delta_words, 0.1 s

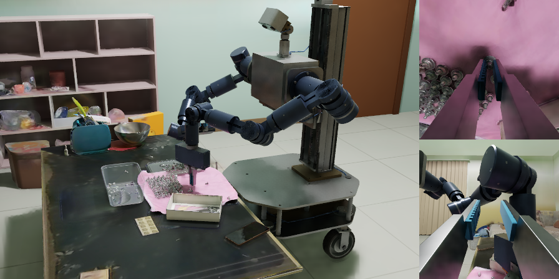R -28 593 1816, 28 -47 -84, -95 0 -31, 26. L -73 818 1711, 0 100 0, 77 0 -64, 9. Camera 848, 0 34 94, 100 0 0

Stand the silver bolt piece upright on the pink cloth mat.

R down 3 tipaway 0 open 1 L down 3 tipaway 0 close 9
